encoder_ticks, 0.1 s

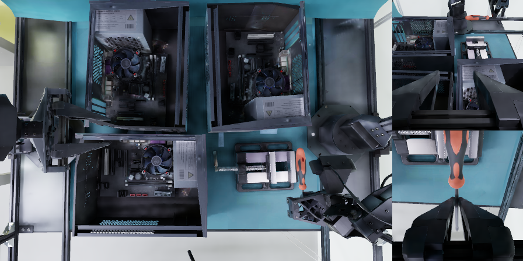R joints 42 -20 29 0 78 129, -170 -277 201, -3 3 -100, 4 -100 -3, 4. L joints 2 -56 47 -5 25 4, 1 187 352, 0 -95 -30, -100 0 1, 41. Camera -19 14 830, 5 -2 -100, -1 -100 2
2524,1821,2382,2048,2941,3521,4,2071,1413,2581,1994,2333,2096,41

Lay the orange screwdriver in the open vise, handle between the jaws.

2523,1852,2435,2047,2880,3525,0,2071,1413,2581,1994,2333,2096,42
